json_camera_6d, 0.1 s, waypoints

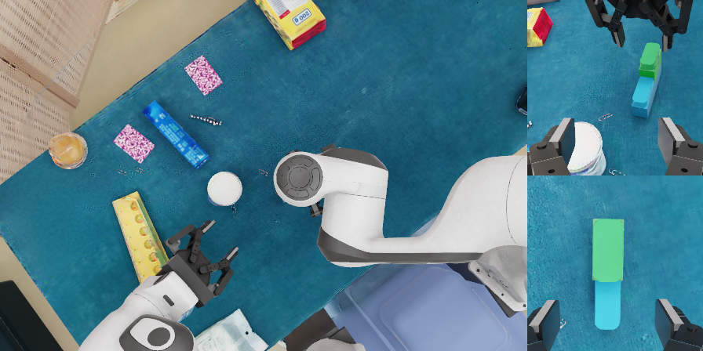R 91 20 1070, 11 5 99, 37 92 -9, 64. L -84 123 963, 53 -52 67, 64 76 8, 57. Camera 1224, -1 -10 -100
{"right": {"position": [0.091, 0.020, 1.070], "rotation": [0.921, -0.380, -0.087, 0.373, 0.924, -0.090], "gripper": 0.064}, "left": {"position": [-0.084, 0.123, 0.963], "rotation": [0.552, -0.388, -0.738, 0.645, 0.760, 0.083], "gripper": 0.057}}

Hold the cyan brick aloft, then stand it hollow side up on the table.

{"right": {"position": [0.081, 0.024, 1.090], "rotation": [0.924, -0.372, -0.085, 0.365, 0.926, -0.095], "gripper": 0.064}, "left": {"position": [-0.088, 0.117, 0.967], "rotation": [0.520, -0.346, -0.781, 0.644, 0.760, 0.091], "gripper": 0.058}}
